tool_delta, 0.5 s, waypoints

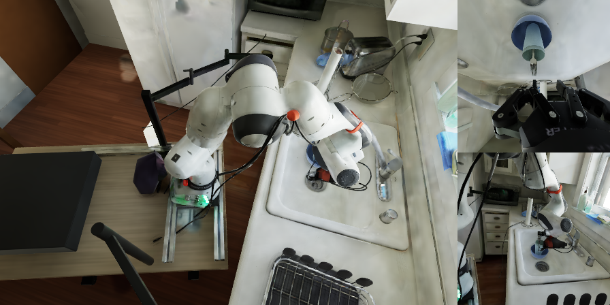R 445 887 613, 21 59 78, -96 0 26, 48. Camera 981, 0 84 54, 100 0 0

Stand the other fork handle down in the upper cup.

done
